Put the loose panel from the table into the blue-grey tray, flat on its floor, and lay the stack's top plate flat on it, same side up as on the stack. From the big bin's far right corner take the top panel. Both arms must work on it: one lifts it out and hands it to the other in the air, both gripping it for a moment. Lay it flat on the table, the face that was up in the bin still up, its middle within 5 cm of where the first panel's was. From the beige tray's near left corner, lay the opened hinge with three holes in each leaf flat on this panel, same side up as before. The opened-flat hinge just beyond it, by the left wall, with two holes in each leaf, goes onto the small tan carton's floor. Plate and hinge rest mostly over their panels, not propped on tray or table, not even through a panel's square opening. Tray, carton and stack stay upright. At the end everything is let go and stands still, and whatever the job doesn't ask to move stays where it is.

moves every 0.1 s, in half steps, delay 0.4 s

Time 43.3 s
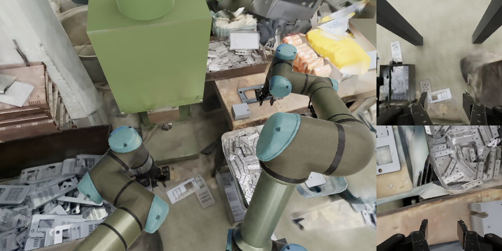C558 R597731420505600503400505496046 L478715316516598492404514476054

R446508363523522496500
R450526364525524497500
R455538368526524495500
R463564376524524494500
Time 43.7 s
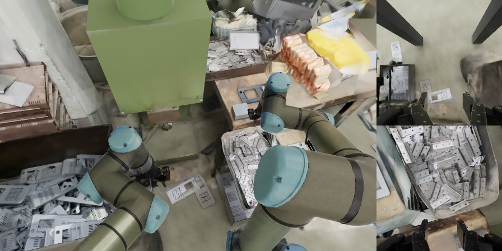C558 R587732394508598516401506510046 L478715316516598492404514476054

R469578382526524495500
R479596400523524496500
R486602411522522498500
R493594435516518498500
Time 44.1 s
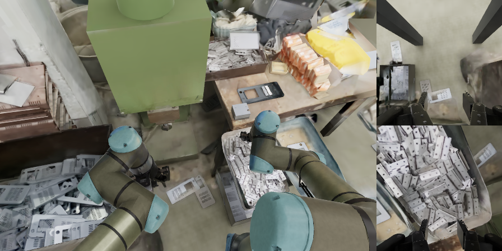C558 R578737370514595529404506526046 L478715316516598492404514476054

R496582449513514499500
R500554472507510498500
R499540480504506500500
R500516494
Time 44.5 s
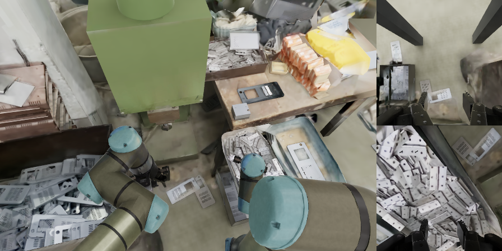C558 R575754352521589540409503540046 L478715316516598492404514476054

R500508496
hold
hold
hold
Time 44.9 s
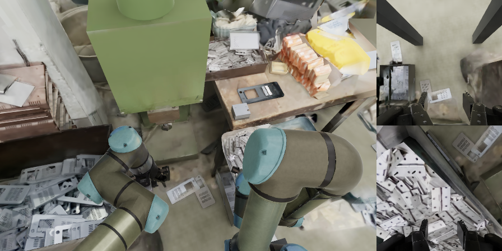C558 R574764347524587543411502546046 L478715316516598492404514476054

hold
R502514501
R502528501
R504546501501500503500
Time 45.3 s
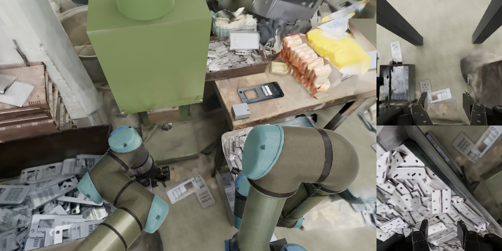C558 R574764346524587544411502546046 L478715316516598492404514476054

R503552503
R502550501
R500540500
R500528500
R499520502
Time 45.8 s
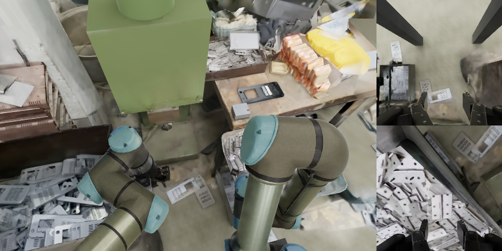C558 R575769347523587544411501546046 L478715316516598492404514476054

R499510502
hold
hold
hold
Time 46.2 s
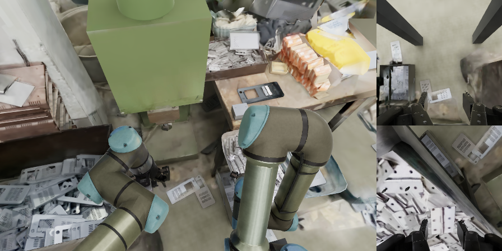C558 R575776347523587544411500546046 L478715316516598492404514476054

R500500500502500501460
R500500500500500500460
R501500498500500500460
R501500498500500500466
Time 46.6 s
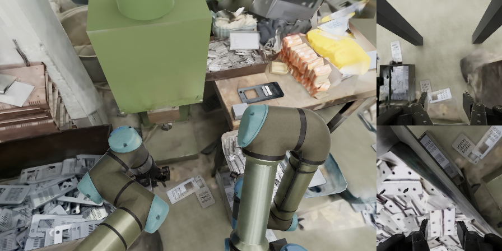C558 R575777347523587544411500546046 L478715316516598492404514476054

R500500500500500500466
R500500500500500500466
hold
hold
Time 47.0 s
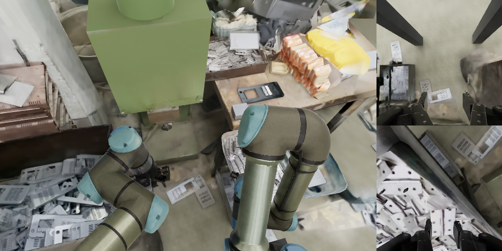C558 R575777347523587544411500546034 L478715316516598492404514476054

hold
hold
hold
R500486500
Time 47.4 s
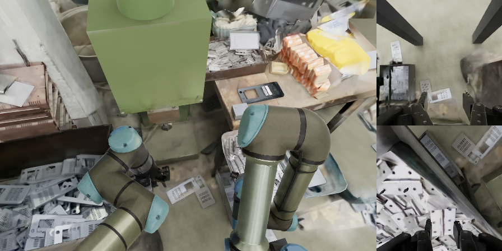C558 R575777347523587544411500546034 L478715316516598492404514476054

R500472500
R500432504
R503404510
R512368530502496501490
R520360547502494501490
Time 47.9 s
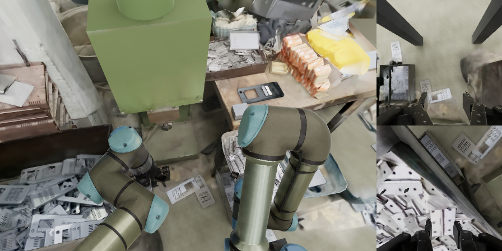C558 R575776347523587544411500546034 L478715316516598492404514476054

R531358574502492501490
R535368587501494498490
R545390610501492498490
R549410622501492498490
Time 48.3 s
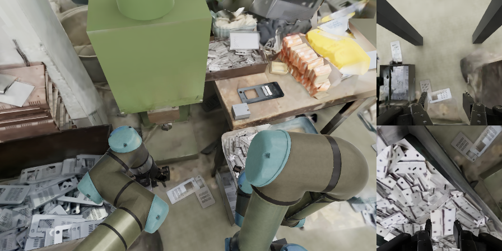C558 R576758349522587544411500545034 L478715316516598492404514476054

R556444638502492501490
R558464643500494500490
R561486646500494500490
R560492648500494500490
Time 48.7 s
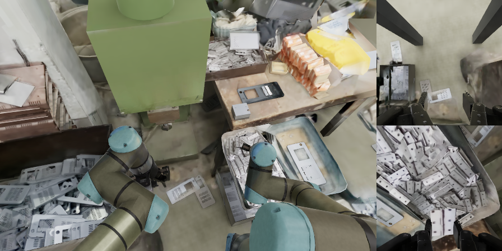C558 R583736366521587545409500541034 L478715316516598492404514476054

R560498648500492500490
R560496648500492500490
R560496648500494500490
R560498648500494500490
